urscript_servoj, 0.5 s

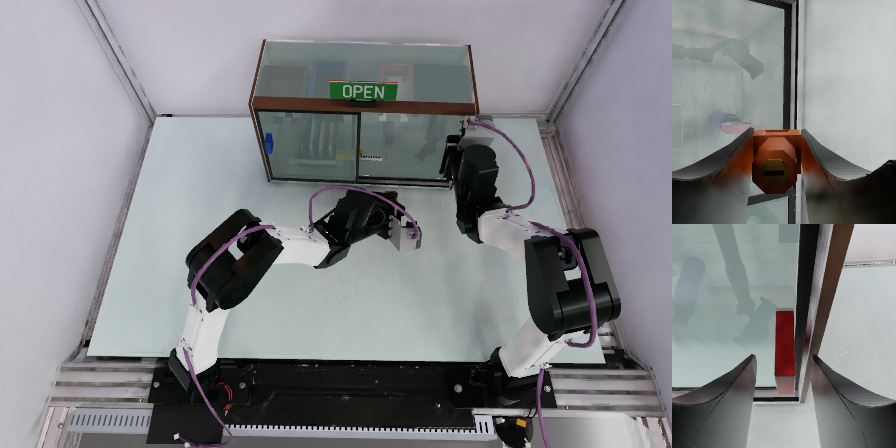R joints 12 96 50 35 15 4, 484 -242 177, 98 -5 -17, -5 -100 -1, 37. L joints -47 120 65 35 7 69, 399 -103 97, 56 -76 -32, -50 0 -87, 32. Camera -169 6 955, 51 2 -86, 2 -100 -2
servoj([0.2099, 1.6671, 0.8654, 0.6162, 0.2637, 0.0614]) # right
rq_move(147) # right
servoj([-0.8273, 2.0912, 1.1413, 0.6132, 0.1135, 1.1957]) # left
rq_move(161) # left

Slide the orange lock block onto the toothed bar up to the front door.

servoj([0.2098, 1.6736, 0.8656, 0.6233, 0.2628, 0.0557]) # right
servoj([-0.7516, 2.3149, 1.1572, 1.1746, 0.1111, 1.5630]) # left
rq_move(255) # left
